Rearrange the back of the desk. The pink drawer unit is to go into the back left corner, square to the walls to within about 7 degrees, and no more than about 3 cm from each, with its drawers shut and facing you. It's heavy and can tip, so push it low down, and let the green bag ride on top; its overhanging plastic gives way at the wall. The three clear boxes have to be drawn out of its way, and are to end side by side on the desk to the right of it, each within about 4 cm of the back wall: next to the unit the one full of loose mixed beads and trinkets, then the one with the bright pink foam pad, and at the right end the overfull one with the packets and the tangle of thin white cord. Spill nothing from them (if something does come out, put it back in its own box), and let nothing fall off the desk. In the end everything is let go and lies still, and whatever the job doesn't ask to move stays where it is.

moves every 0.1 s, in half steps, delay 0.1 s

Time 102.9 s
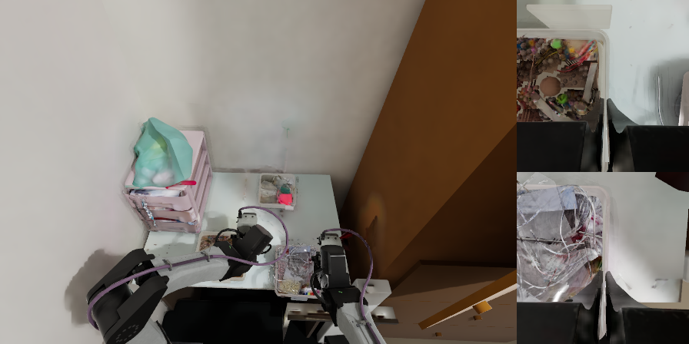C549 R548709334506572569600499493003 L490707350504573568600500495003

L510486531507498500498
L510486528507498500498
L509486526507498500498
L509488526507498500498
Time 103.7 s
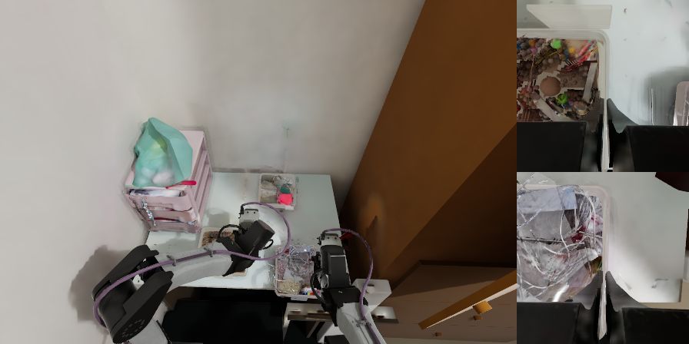C549 R548709334506572569600499493003 L491706353504572569600499495003

L499496509
L498496506
L499498504
L499498502
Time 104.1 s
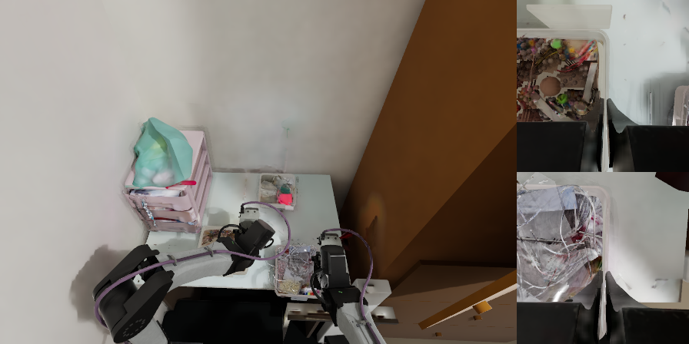C549 R548709334506572569600499493003 L491706354503571570600500496003

hold
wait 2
R504484505
R507466507500502500498
R527456528500510500498
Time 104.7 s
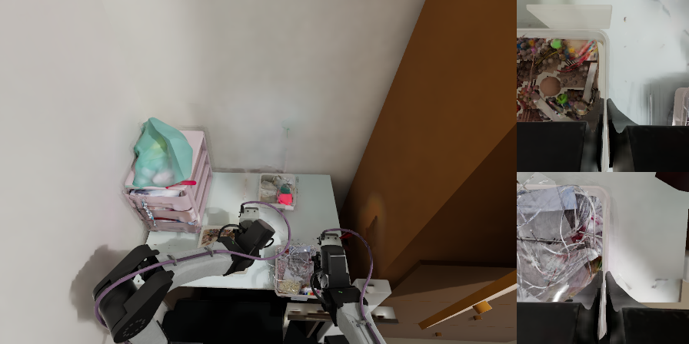C549 R548709334506573569600499493003 L491705354503571571600500496003

R544448549501518498498
R547450556506518499498
R547454566506516499498 L501500520
R549454574508516498498 L502500540
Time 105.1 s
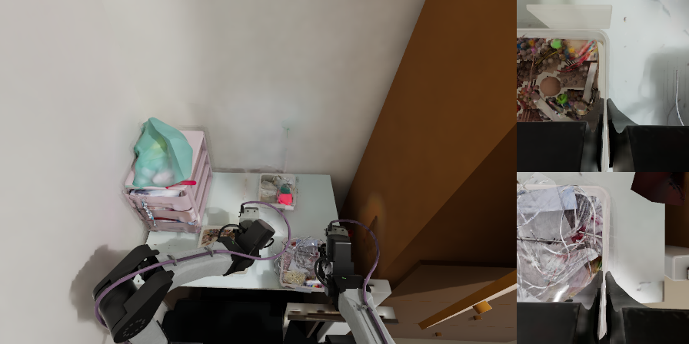C549 R554705339512575565599498483003 L491705355503571571600500496003

R547454577508514498498 L502500547
R546454589513508499498 L507498558
R548454597516504498498 L512498561497506498498
R543458594517502497498 L516500559495508497498
